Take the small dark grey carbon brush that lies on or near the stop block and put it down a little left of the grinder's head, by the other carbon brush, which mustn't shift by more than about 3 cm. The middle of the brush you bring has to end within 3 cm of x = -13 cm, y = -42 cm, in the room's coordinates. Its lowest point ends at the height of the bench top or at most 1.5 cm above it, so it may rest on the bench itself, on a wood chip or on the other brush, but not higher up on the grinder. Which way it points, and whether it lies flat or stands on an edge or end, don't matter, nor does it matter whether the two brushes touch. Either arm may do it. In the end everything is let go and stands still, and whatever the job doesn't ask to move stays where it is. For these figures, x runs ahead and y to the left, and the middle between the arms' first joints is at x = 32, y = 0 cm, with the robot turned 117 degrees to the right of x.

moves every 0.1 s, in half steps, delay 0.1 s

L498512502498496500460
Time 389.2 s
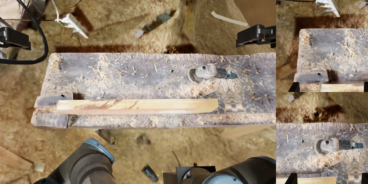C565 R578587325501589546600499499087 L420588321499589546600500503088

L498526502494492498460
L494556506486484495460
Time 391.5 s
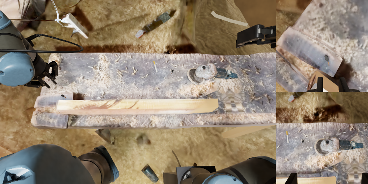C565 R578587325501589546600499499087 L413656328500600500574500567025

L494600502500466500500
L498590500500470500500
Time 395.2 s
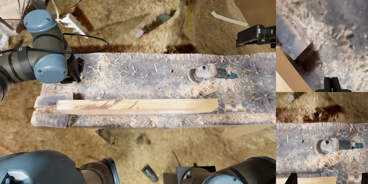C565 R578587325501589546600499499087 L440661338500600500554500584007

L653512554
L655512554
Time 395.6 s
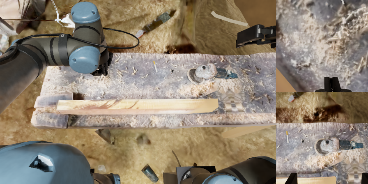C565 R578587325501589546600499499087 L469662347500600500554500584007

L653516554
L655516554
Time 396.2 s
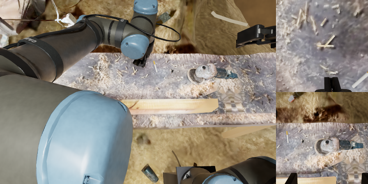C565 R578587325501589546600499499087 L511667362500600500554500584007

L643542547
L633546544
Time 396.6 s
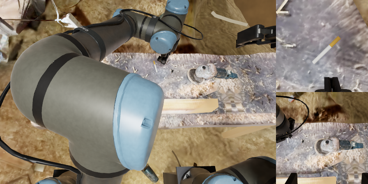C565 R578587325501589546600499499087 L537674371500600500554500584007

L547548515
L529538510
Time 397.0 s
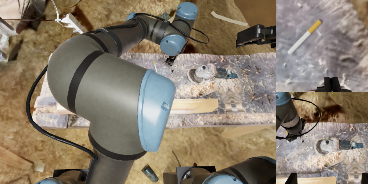C565 R578587325501589546600499499087 L545682374500600500554500584007

hold
hold
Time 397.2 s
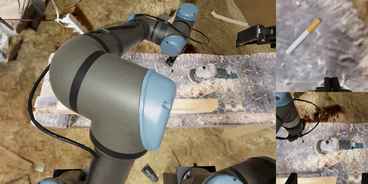C565 R578587325501589546600499499087 L546683374500600500554500584007

hold
L502512500
L502524502
L502530500
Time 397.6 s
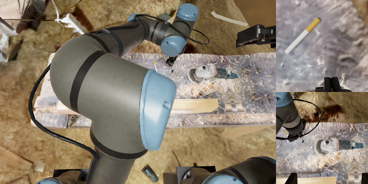C565 R578587325501589546600499499087 L546684374500600500554500584007

L500528500
L500520498
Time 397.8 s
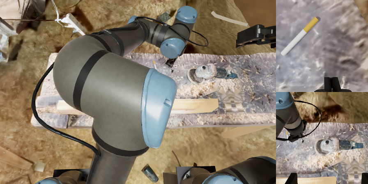C565 R578587325501589546600499499087 L546686374500600500554500584007

L500514500
L500506500
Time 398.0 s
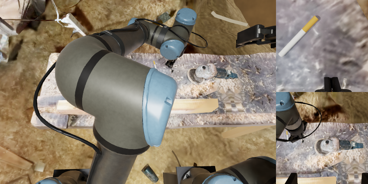C565 R578587325501589546600499499087 L546688374500600500554500584007

hold
hold
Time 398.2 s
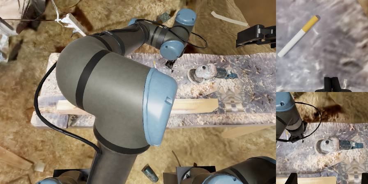C565 R578587325501589546600499499087 L546689374500600500554500584007

hold
L498500500500500500515
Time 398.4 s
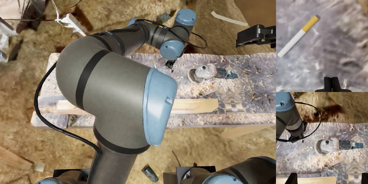C565 R578587325501589546600499499087 L546689374500600500554500584007

L498500500500500500515
L498498500500500500515
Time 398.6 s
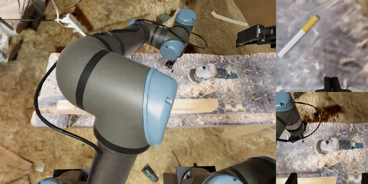C565 R578587325501589546600499499087 L546689374500600500554500584018

L498496502
L498478502
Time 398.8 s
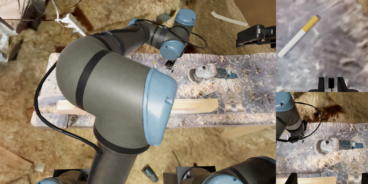C565 R578587325501589546600499499087 L546689374500600500554500584022

L498460502
L500430502
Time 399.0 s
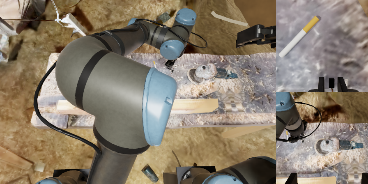C565 R578587325501589546600499499087 L546687374500600500554501584022

L500412502
L500406502
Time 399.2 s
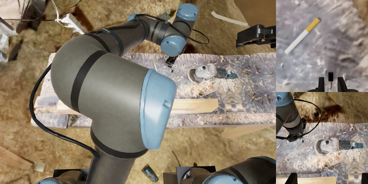C565 R578587325501589546600499499087 L546681374500600500554501584022

L500410502
L500432502
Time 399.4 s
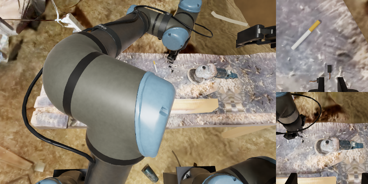C565 R578587325501589546600499499087 L546671374500600500554501584022

L500450500
L500476500
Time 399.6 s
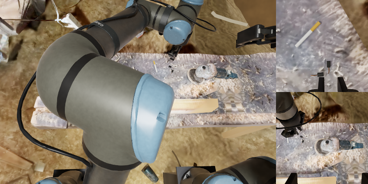C565 R578587325501589546600499499087 L546667374500600500554501584022

L500486500
L500494502
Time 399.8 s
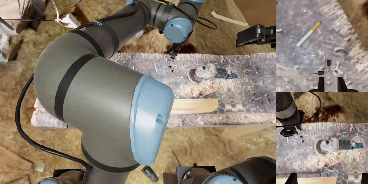C565 R578587325501589546600499499087 L546666374500600500554500584022

L500494500
L500494500
L500496500
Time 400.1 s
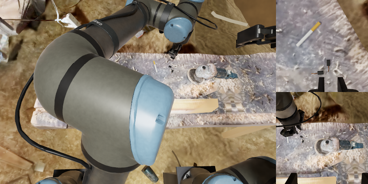C565 R578587325501589546600499499087 L546665374500600500554500584022

hold
hold
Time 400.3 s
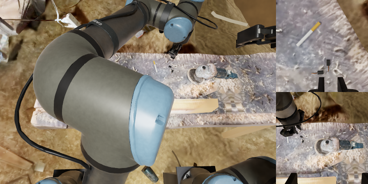C565 R578587325501589546600499499087 L546665374500600500554500584022

hold
hold
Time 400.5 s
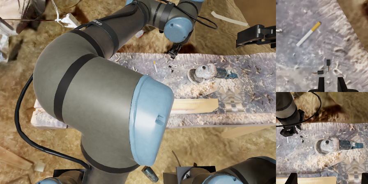C565 R578587325501589546600499499087 L546665374500600500554500584022

hold
hold
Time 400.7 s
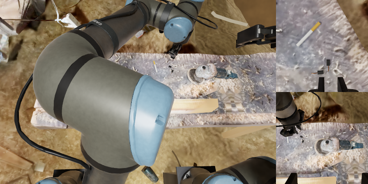C565 R578587325501589546600499499087 L546665374500600500554500584022

hold
hold
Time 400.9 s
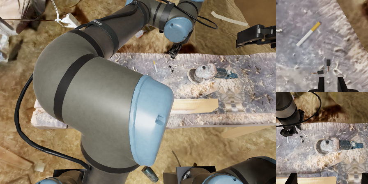C565 R578587325501589546600499499087 L546665374500600500554500584022

hold
hold
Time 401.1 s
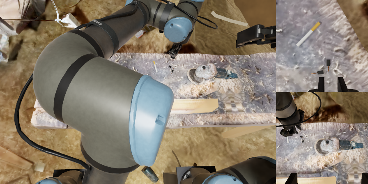C565 R578587325501589546600499499087 L546665374500600500554500584022

hold
hold
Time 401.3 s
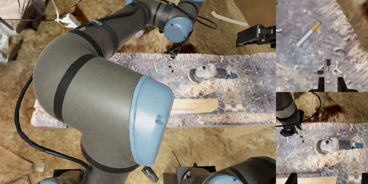C565 R578587325501589546600499499087 L546665374500600500554500584022

done
